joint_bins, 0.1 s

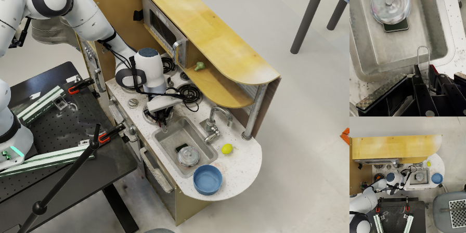R joints 36 67 -34 -110 44 159 -105, 542 -98 97, -5 -32 -95, -99 16 -1, 20. Camera 191 -794 1363, 28 46 -84, 86 -51 0

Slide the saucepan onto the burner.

128 128 128 128 128 128 128 132
